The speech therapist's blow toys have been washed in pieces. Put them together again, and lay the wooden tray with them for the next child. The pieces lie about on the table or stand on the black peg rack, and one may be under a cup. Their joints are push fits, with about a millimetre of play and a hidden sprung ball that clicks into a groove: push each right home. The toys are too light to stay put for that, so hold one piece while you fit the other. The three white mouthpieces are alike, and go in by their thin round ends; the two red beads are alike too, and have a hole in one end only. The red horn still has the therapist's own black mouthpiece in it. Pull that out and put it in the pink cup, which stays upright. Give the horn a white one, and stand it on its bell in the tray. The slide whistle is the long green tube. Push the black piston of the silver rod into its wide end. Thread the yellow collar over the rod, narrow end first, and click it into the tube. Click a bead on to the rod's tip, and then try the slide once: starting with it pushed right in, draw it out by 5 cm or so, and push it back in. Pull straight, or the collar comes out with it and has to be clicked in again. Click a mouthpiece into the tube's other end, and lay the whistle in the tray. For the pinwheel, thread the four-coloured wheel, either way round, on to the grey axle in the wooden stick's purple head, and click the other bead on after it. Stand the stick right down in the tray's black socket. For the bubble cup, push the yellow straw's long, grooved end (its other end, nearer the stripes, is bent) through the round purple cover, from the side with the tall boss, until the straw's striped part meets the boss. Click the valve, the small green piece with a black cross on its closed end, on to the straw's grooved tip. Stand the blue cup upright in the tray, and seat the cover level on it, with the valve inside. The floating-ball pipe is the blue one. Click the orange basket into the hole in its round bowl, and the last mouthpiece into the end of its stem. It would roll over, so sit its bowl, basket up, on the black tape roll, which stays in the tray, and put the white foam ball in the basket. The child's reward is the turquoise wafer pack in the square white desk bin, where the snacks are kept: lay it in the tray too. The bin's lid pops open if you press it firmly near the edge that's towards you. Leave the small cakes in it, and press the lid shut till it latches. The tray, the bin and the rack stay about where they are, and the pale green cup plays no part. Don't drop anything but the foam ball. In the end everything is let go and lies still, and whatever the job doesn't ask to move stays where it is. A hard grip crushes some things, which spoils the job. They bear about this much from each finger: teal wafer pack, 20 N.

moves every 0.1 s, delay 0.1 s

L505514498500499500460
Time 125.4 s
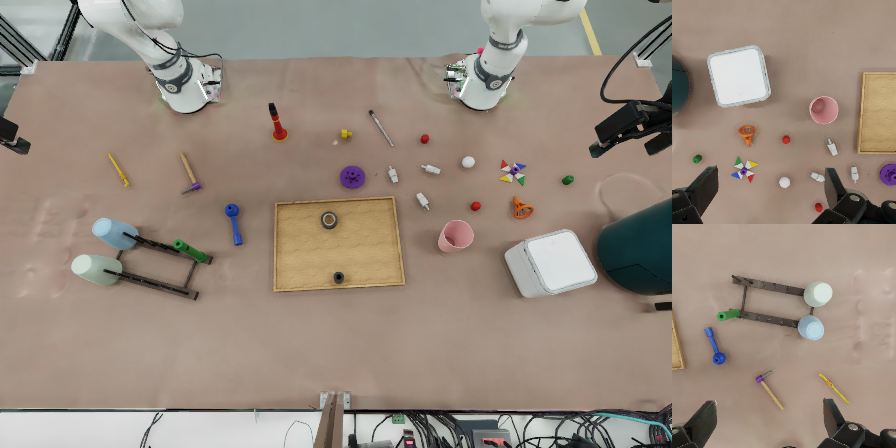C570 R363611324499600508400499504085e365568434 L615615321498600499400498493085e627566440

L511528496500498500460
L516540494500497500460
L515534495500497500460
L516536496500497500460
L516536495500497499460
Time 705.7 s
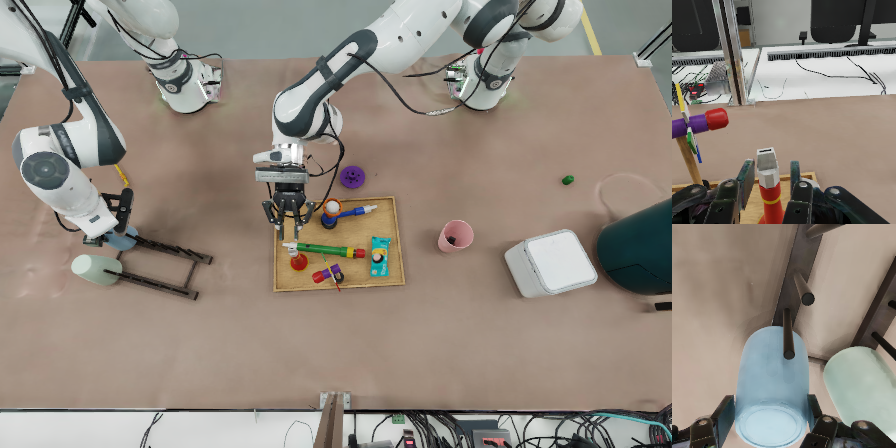C570 R336709323465594500504501400060e354575419 L468694311497542409400503505029e568612415

R501467503 L497489540492510494500
R502458506 L499487540490510494500
R502449507 L499488544489511493500
R502457508 L501490534491508496500
R502454509503499500490 L500489536490509496500
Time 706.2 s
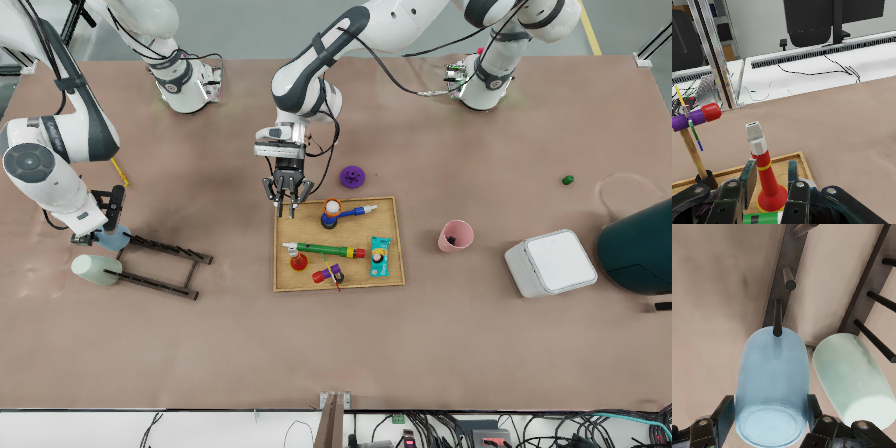C570 R336700321464593498504499400060e356573423 L466693327490538408402514516027e568605421

R502453510504499499490 L499488536490510496500
R503448510504498498490 L498487541489511495500
R503457508504498498490 L498489532491509496500
R493458510506497496490 L497487536490509496500
R483461512510495494490 L496487538489510496500
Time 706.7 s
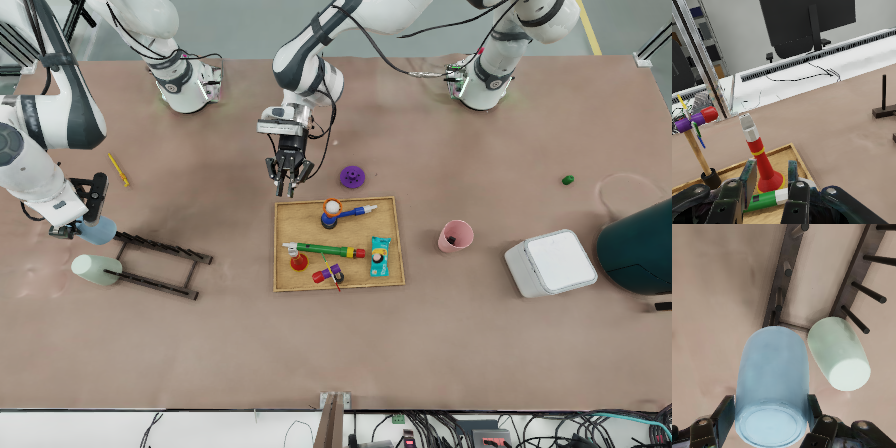C570 R336685321464593499505501400060e359570429 L464691341485533407406523524027e568600427

R475460512513494492490 L495487543488511495500
R479468509510495493490 L497488533490509497500
R476471508510495492490 L496488535490510496500
R474475509510494491490 L495487536490510496500
R469474510512493489490 L494486541489511495500
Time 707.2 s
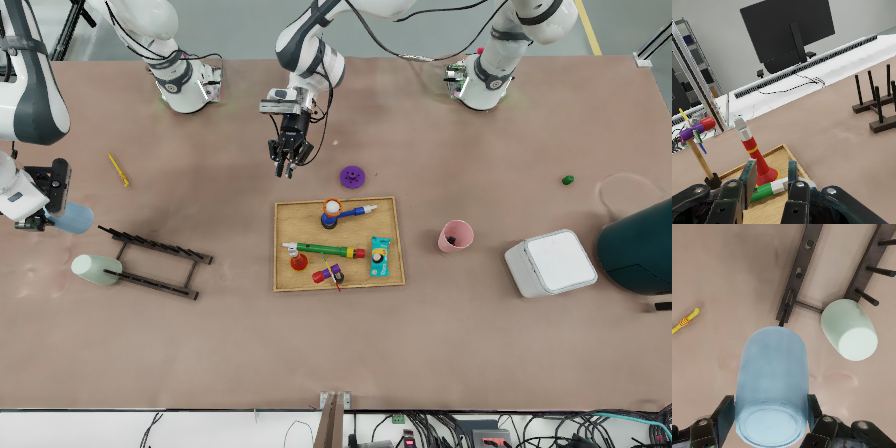C570 R326674324468594507510511401060e359569431 L463690354479526406410532529027e568596433

R476480507510494490490 L495487534490510496500
R474481505510494489490 L493487537490510495500
R474482504511494488490 L493487539489510494500
R470480505512493487490 L492486544488511493500
R478484502509494488490 L493487535490510495500
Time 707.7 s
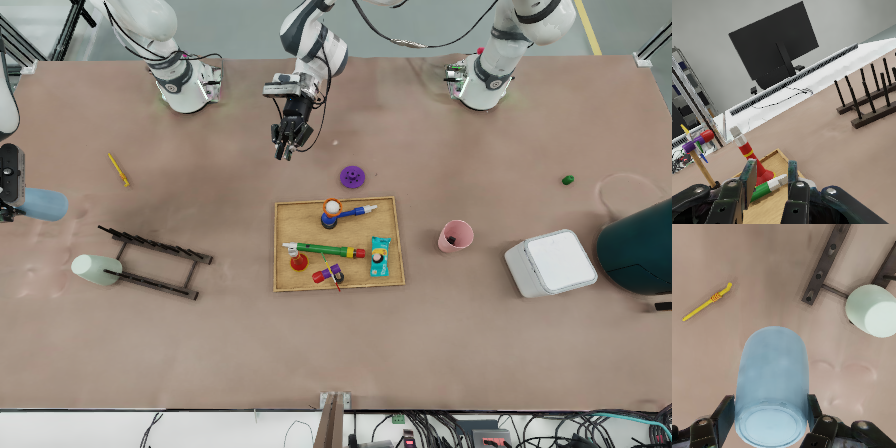C570 R312665328474595518518523404060e355570430 L462688369472519406416542534027e568594440

R489483507509494487490 L492487538489510495500
R501482514509493486490 L491487540489511495500
R508477522510492485490 L490486545488511494500
R510480517508494488490 L491488535490510496500
R523485518507494488490 L491487537490510496500
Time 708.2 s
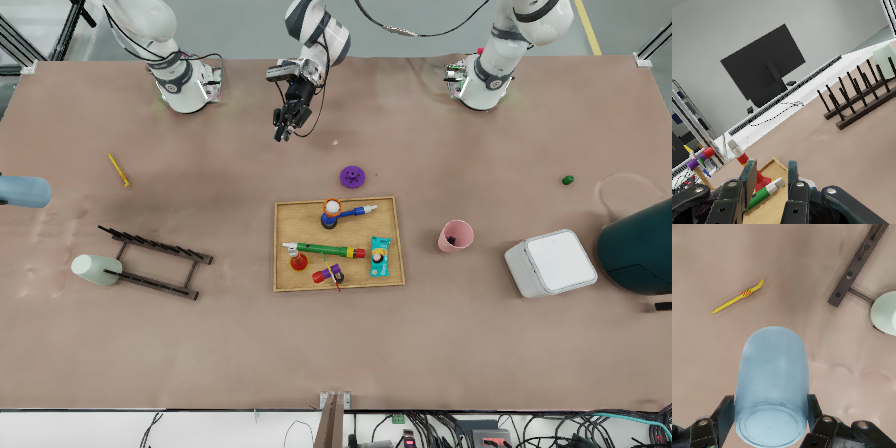C570 R307661332482595526526530408060e352571427 L460686382466513407422551536027e568593445

R536490519508493487490 L491487538489510495500
R548493523509492485490 L490486542488510494500
R542492519507493488490 L491487535490509496500
R545491520507493488490 L490488533490509497500
R547491523507493487490 L489488530491509497500
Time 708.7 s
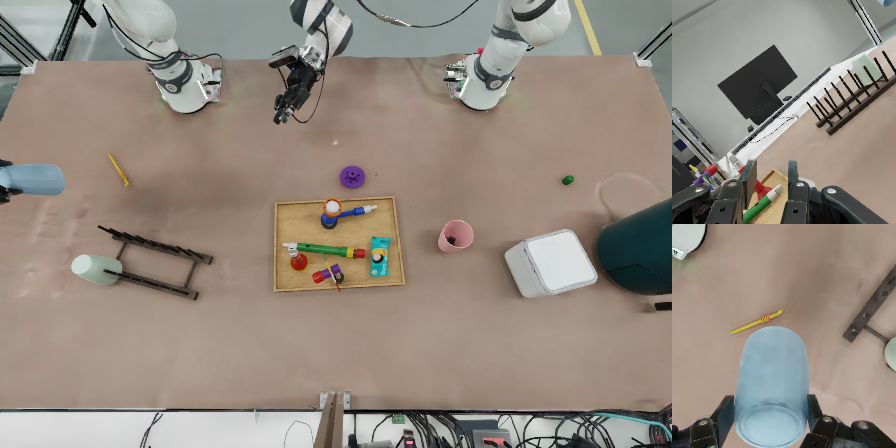C570 R316659337490593534534536413060e352571427 L459685396461508408428560535027e567592450

R553491527508492485490 L488488529490509496500
R543492523506493488490 L489490523492508498500
R544492525506493488490 L488491516494507499500
R547493527507493487490 L486492510495506500500
R552493531508493485490 L484492506495505500500
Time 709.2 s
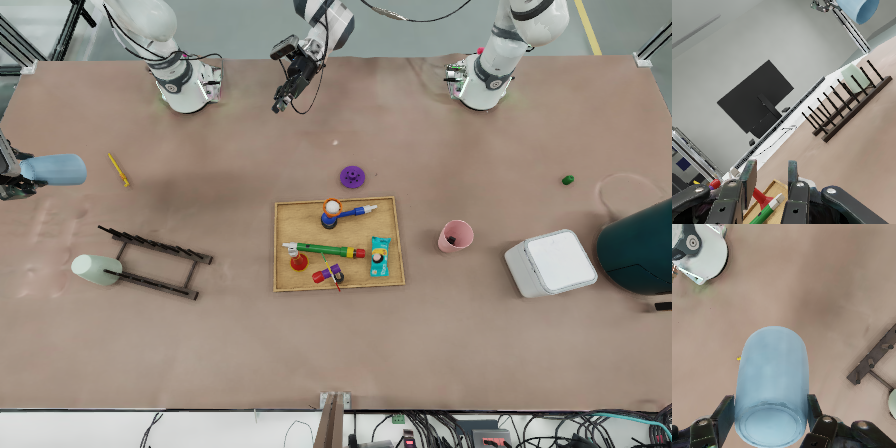C570 R329659342498591542543539418060e354571428 L457683403457504410433566535027e567592453

R543493526506494487490 L484492504495505501500
R544493526505493487490 L483493501496505501500
R546492528506493486490 L482494499497505502500
R552492531507493484490 L482495496497504502500
R543492527505494487490 L482496495497504501500
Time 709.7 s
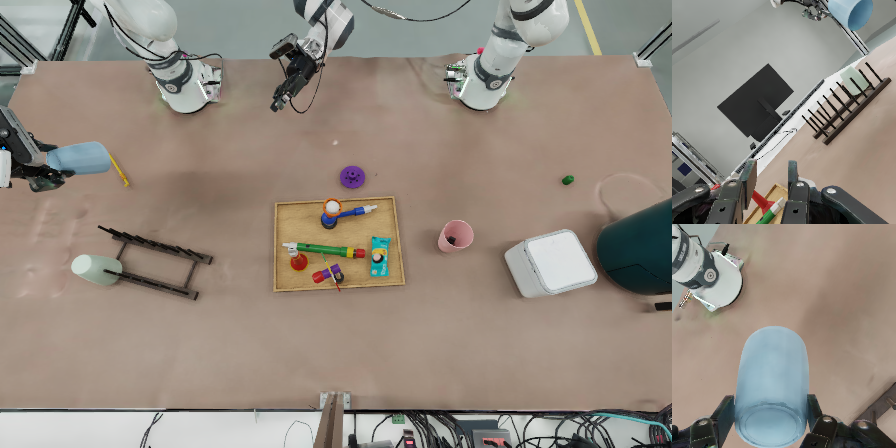C570 R343659349506587549552539424060e356570428 L456682403456503410434567534027e567592453

R544492527505494487490 L482497494497504501500
R546492528505493486490 L482498494498504501500
R551491531506493484490 L481500494498505501500
R542491526504494487490 L482501496498505501500
R543492527504494486490 L482502498498505501500
